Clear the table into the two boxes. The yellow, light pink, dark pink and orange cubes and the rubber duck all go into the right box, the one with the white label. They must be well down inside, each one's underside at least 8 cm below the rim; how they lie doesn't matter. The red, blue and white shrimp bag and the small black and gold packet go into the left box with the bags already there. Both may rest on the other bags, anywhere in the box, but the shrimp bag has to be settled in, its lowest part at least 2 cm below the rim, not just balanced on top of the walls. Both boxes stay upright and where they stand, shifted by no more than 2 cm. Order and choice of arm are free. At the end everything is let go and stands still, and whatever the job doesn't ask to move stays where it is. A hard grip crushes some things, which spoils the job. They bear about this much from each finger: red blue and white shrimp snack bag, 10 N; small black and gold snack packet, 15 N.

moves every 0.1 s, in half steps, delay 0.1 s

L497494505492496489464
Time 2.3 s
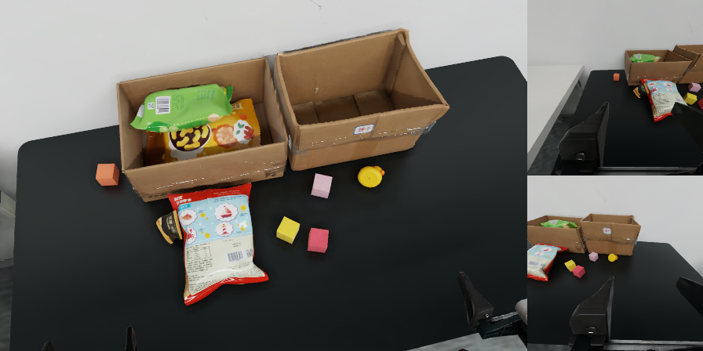C564 R588652288481536591597493523100 L444650261480536591598501521101

L495488511483492480464
L488476523476484468477
L486466533471478459495
L482474549465472454500
L482484563460470449500
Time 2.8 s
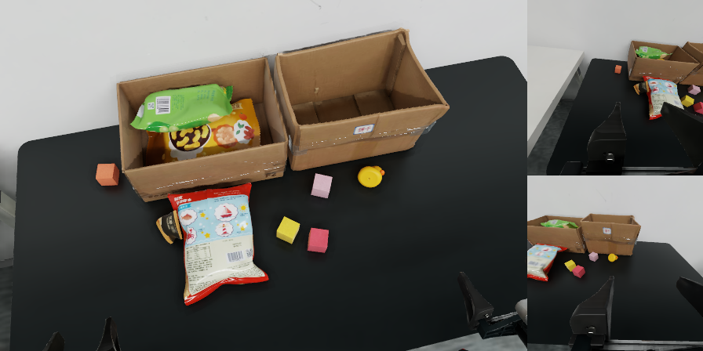C564 R588652288481536591597493523100 L441646266481556580594486532066

L478492576460466451500
L474496583460464455500
L473504596459462457500
L471510604460458458500
L466518615461454461500
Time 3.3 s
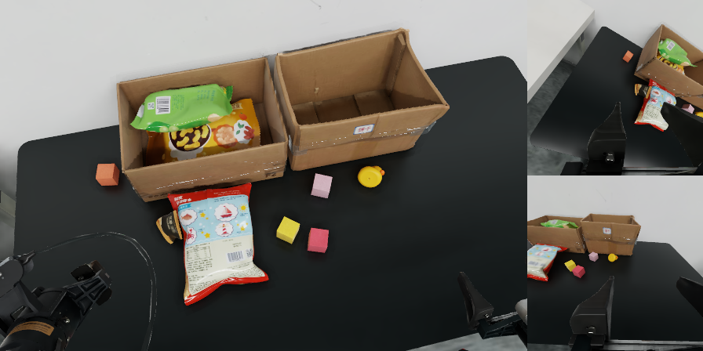C564 R588652288481536591597493523100 L436645284487582555574471561066

L465524621463450462500
L460530630466446465500
L458536635469444467500
L456542639477442471500
L455546641481442475500
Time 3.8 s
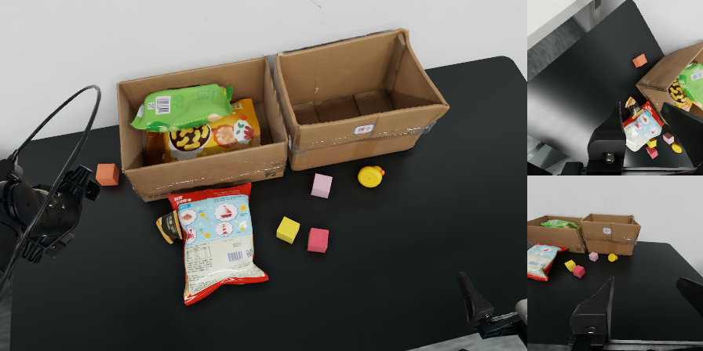C564 R588652288481536591597493523100 L427652313494595531539474588066

L455552641487442478500
L456558639492442480500
L463576616493450483500
L470590592492458485500
L482588554489474490500
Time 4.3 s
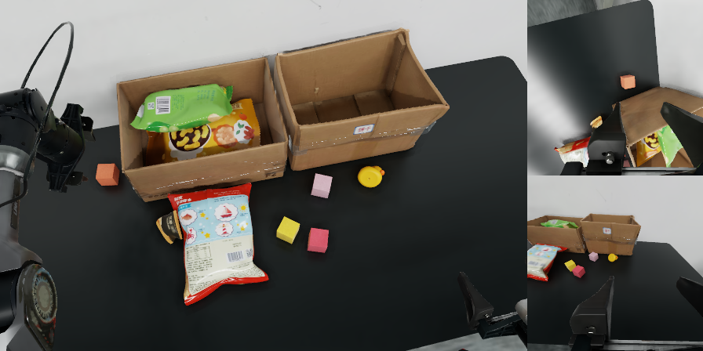C564 R588652288481536591597493523100 L419666341496597523501477597066

L492580530490486493500
L499546511493494496500
L500520504
hold
L502496501
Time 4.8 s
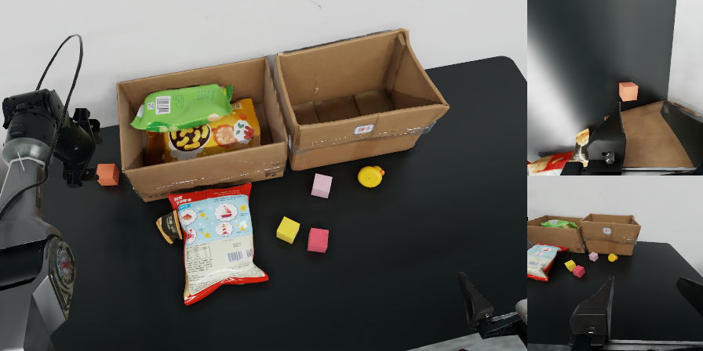C564 R588652288481536591597493523100 L418676345498598519495481598066

hold
hold
hold
hold
hold
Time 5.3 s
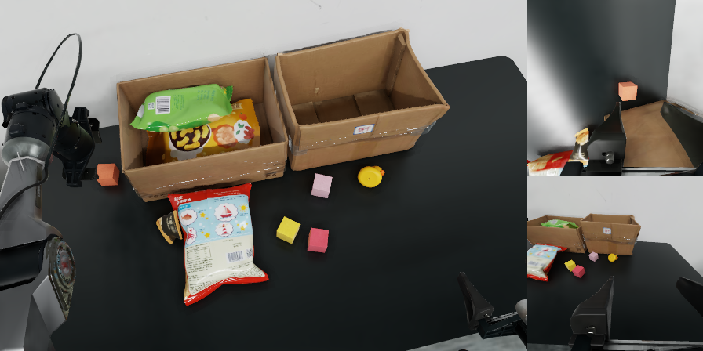C564 R588652288481536591597493523100 L418676345498598519494481598066

hold
L502532501496500498500
L503562504493498496500
L502582505493498496500
L501586507
L499568511
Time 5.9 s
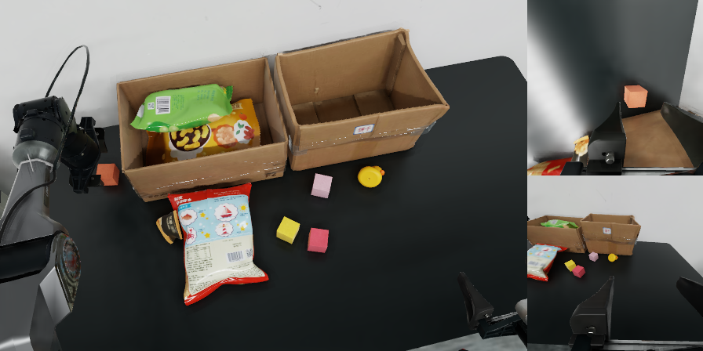C564 R588652288481536591597493523100 L418688344499599513493487599066

L500552513
L502530510502500501460
L504516506502500501460
L504506506502500501475
L504500506502500501491
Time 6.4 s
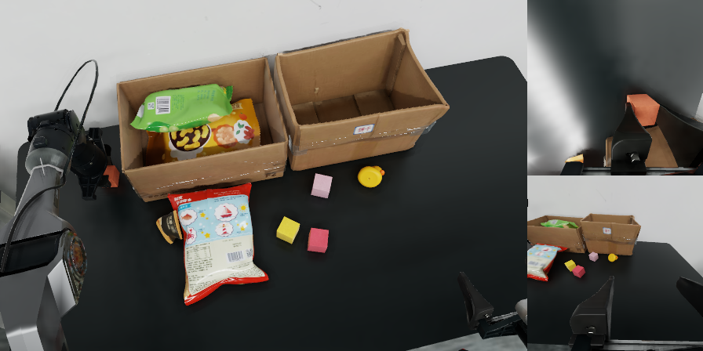C564 R588652288481536591597493523100 L417694345499599513492487599035

L504500506502502501491
L504500506502502501491
L504500504
L503500504
hold
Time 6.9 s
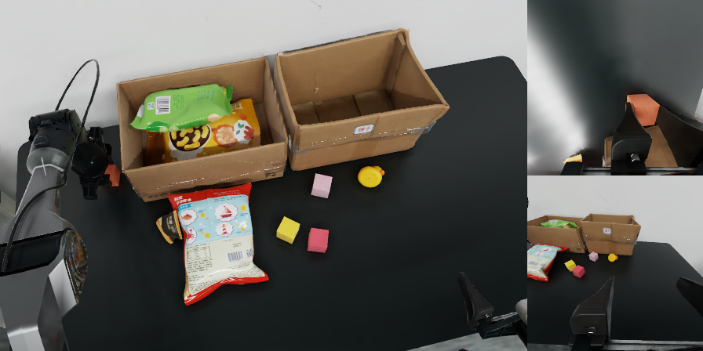C564 R588652288481536591597493523100 L418694346499599513492487599035

hold
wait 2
L496466498502496501490
L497430496502494501490
L490380497508488511490
L484340501514484521490
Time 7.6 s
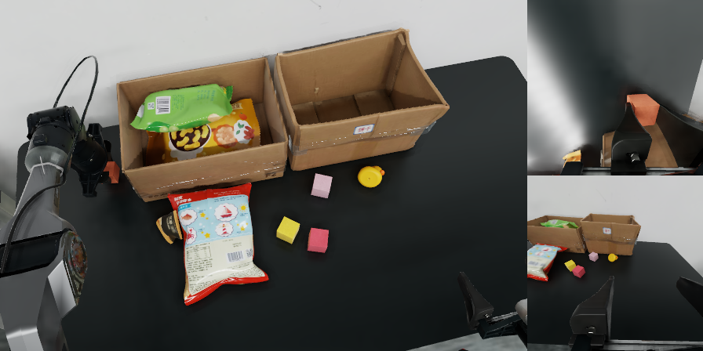C564 R588652288481536591597493523100 L418690346498599515491485598035

L493322505522490533490
L507322504523498540490
L540340500521506535490
L563358500520510528490
L603400495513514513490
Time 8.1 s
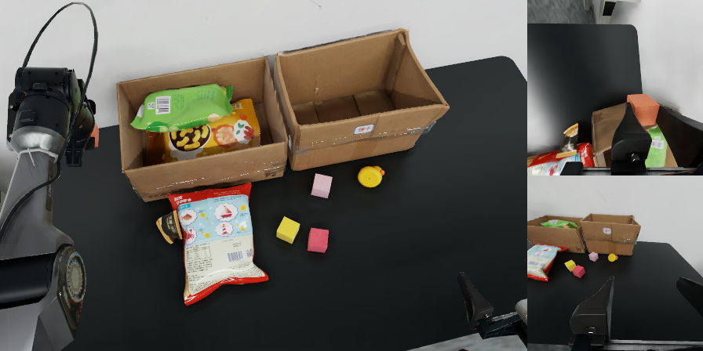C564 R588652288481536591597493523100 L421656349477593530494468595035

L633436492508518502490
L653472484501518494490
L661492477497518487490
L660500470496518485490
L662500466495516482490
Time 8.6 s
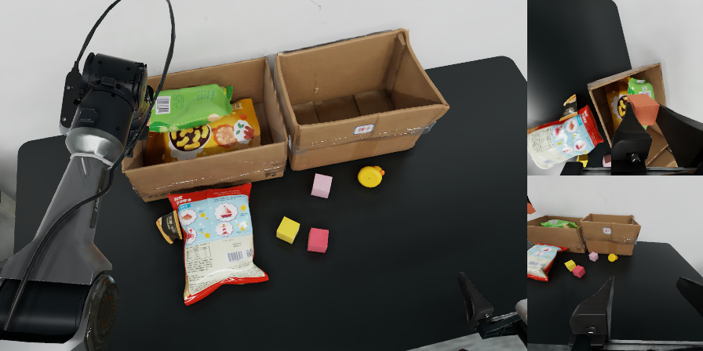C564 R588652288481536591597493523100 L453646348483591538509463593035

L662498462496516480490
L663498460496516480490
L659504454494516481490
L657510448491518482490
L654526442487518485490
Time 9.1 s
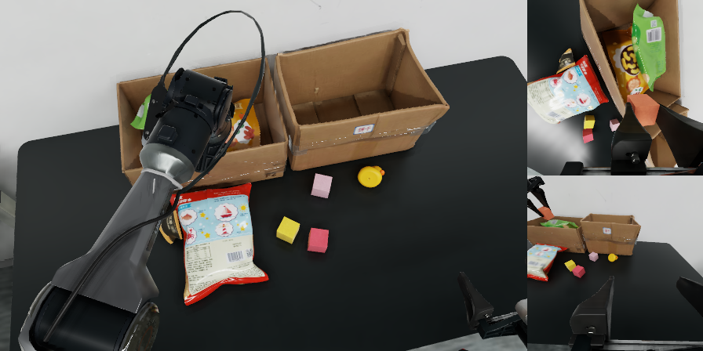C564 R588652288481536591597493523100 L483647342498593537516463592035

L649540438485516486490
L641564436481514493490
L632582436478514496490
L628588436480514499490
L626586435482514500490
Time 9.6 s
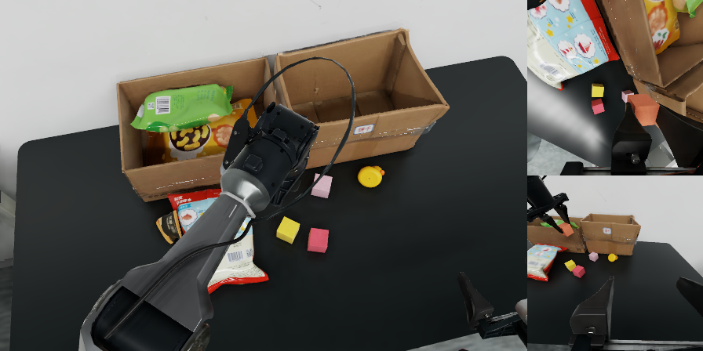C564 R588652288481536591597493523100 L514658330508596528527471592035

L623584432484514501490
L622582429486516502490
L618582424487516503490
L614580423490516502490
L587584434489510504490
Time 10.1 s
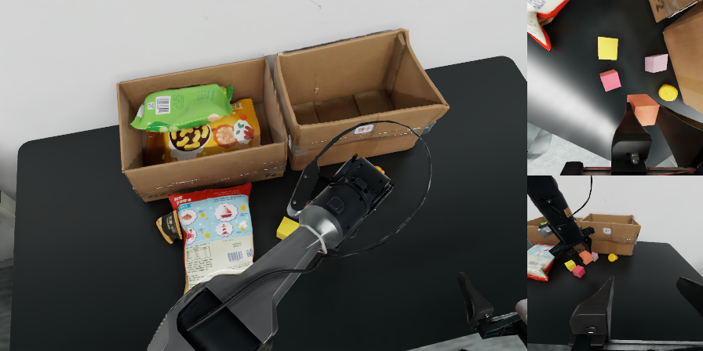C564 R588652288481536591597493523100 L540676316509598518539480590035

L561590445490506506490
L529578472493502505490
L511564492
L503534504498498499516
L502512505499496497516
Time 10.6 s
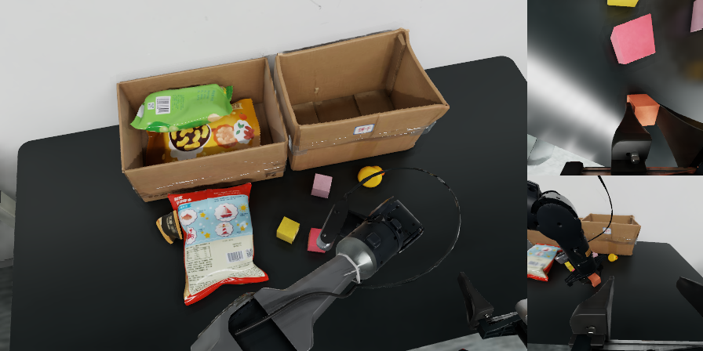C564 R588652288481536591597493523100 L550693307506599512545487588037

L500500504501496498512
L498496504
L498498504
L496498503
L496498500
